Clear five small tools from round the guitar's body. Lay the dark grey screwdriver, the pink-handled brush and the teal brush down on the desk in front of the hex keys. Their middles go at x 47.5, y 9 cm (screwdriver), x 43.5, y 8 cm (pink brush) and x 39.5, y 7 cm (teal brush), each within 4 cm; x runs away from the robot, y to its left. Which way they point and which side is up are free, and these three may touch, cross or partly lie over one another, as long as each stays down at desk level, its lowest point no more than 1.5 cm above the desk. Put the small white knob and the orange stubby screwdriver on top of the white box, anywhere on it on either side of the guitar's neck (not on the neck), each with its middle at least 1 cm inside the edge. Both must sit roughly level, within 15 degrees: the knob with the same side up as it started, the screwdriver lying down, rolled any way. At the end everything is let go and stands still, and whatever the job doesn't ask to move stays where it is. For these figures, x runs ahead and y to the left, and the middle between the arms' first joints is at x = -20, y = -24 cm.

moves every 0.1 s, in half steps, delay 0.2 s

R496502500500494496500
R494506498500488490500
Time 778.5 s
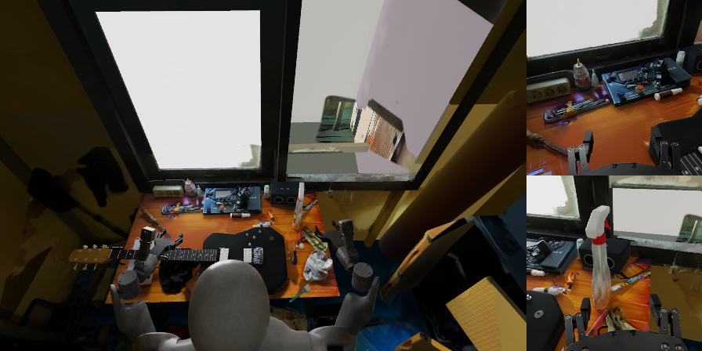C547 R560738400472526593596498529071e554767279 L403743393526528592596500473071e412768273

R486514495503472480500
R480522495503458472500
R480530495502452464493
R478532493502446458493
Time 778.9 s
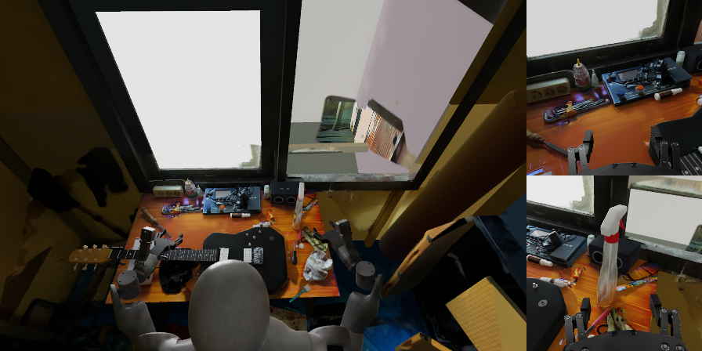C547 R556740399458528586587484547071e563764279 L403743393526528592596500473071e412768273

R476530493504444458491e615434515
R478526495504444458495e613422525
R478534493502444456493
R476528493504444458500
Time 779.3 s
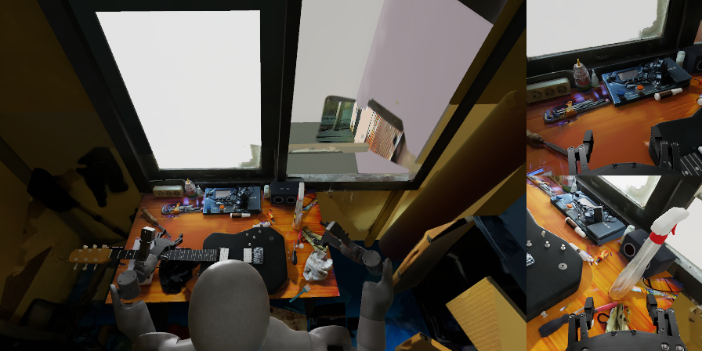C547 R550746397437542565552460576061e583753283 L403743393526528592596500473071e412768273

R478526495506444458494e563416559
R478524497506444458500e555412565
R482526495504444458494
R478520497506444460495
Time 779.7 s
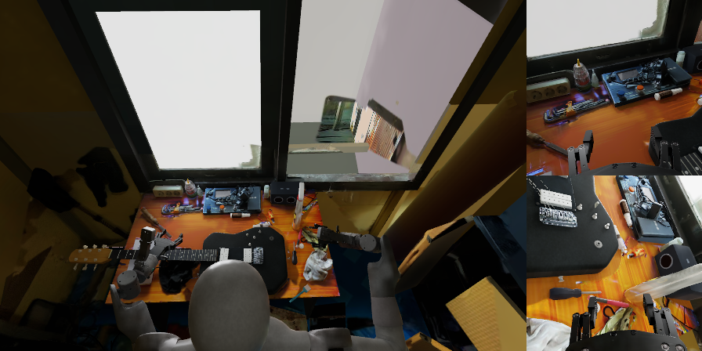C547 R545752395430561538502448586054e596737294 L403743393526528592596500473071e412768273

R482518499506450460494e527396567
R486516499506454462500e515400565
R486514499506452462495
R484514499506450462500
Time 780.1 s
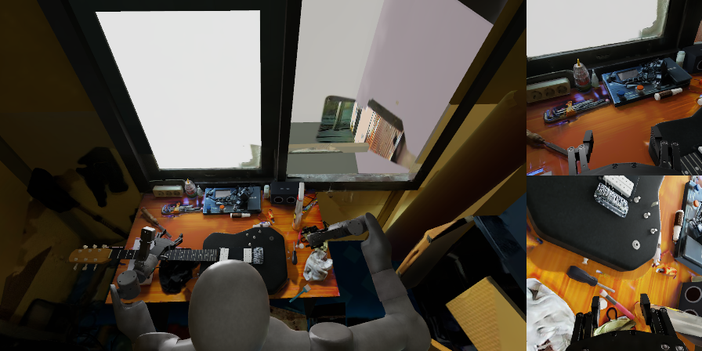C547 R540758393439578514455452575047e601719308 L403743393526528592596500473071e412768273

R478520501506446460494
R478526501508444458500
R480540499508444460495
R480554499506446462500
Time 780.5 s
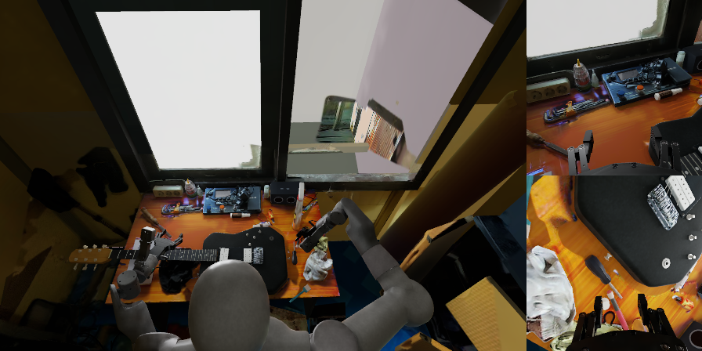C547 R536764392462593498418468548041e596704322 L403743393526528592596500473071e412768273

R480562497504458468500
R482560497503468476500
R490546496501480486500e473486525
R492534494498488492500e481478517
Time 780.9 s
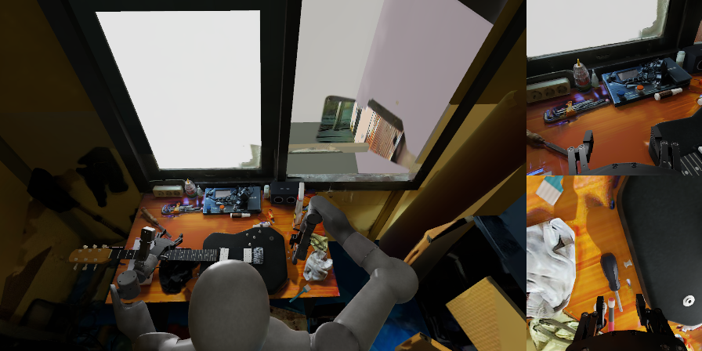C547 R533776392487599493402488518038e588699332 L403743393526528592596500473071e412768273

R504510504500494494500
R500502502
hold
hold
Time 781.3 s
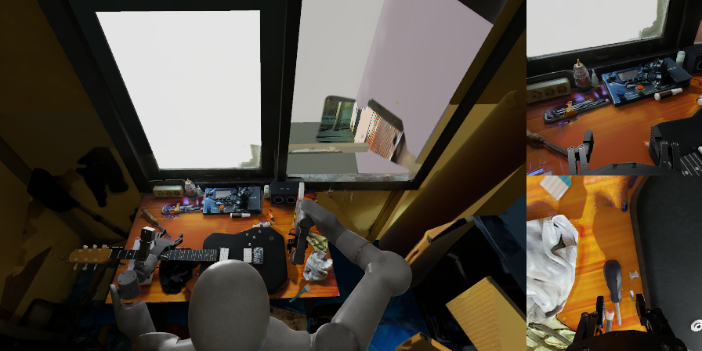C547 R532780392491599492401492513038e585698335 L403743393526528592596500473071e412768273

hold
R500512502502502500500
R502524506
R502546502498502500500
R502560502e485504511
R502554498e487496511
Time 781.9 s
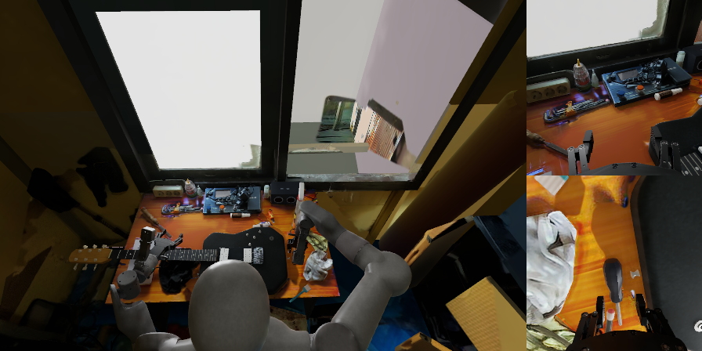C547 R532786393490599493401491514038e584699336 L403743393526528592596500473071e412768273

R506534500
R502516502
R500510498
R502506498500502500463
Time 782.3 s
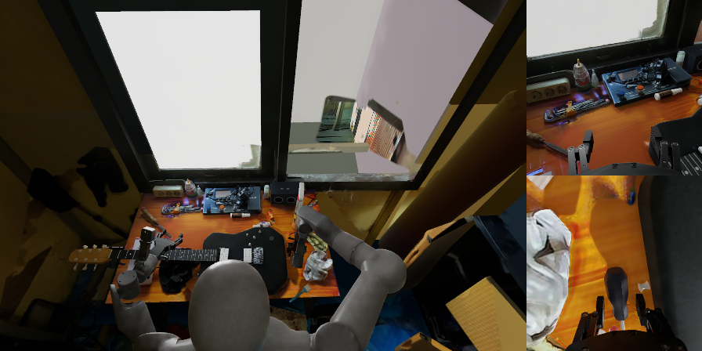C547 R532792393490599492401491514038e582699337 L403743393526528592596500473071e412768273

R500504500500502500463e498486502
R500502498500500500476e496484504
R502502498500500498481
R502502498500500500481
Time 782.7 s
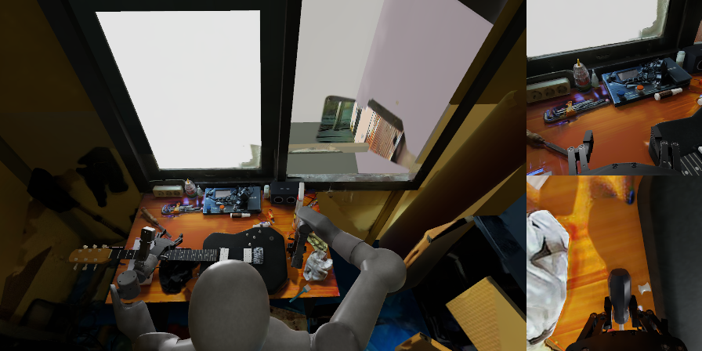C547 R532793393490599493401491515020e582699338 L403743393526528592596500473071e412768273

R500502500500500500481
hold
hold
hold
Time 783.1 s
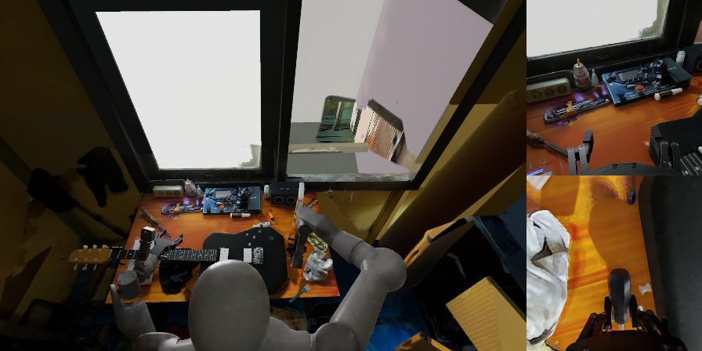C547 R532793393490599493401491515020e582698338 L403743393526528592596500473071e412768273

R500488500
R500474498
R490440496500506500490
R482414493500512500490
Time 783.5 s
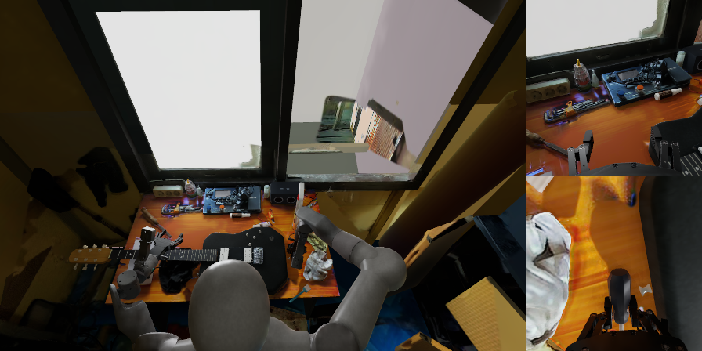C547 R532791392491599492401492515020e582696337 L403743393526528592596500473071e412768273

R455410482502524498490
R433416469502536498490e494434496
R414444454500544498490e482440505
R412468454500548494490
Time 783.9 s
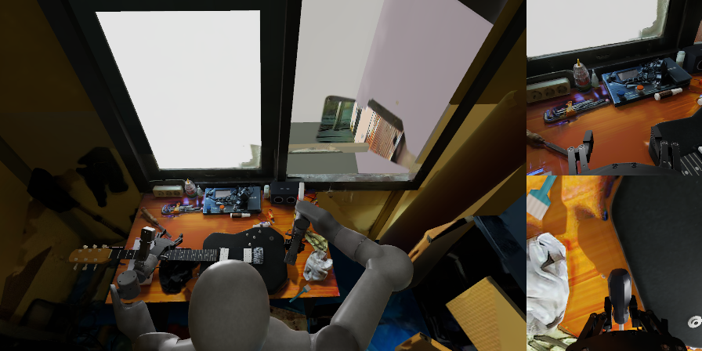C547 R521774386490599493408493539020e582688337 L403743393526528592596500473071e412768273

R405490443498548496490
R403496443498550496490
R407500444498548496490e449480528
R408502446498544498490e443484527
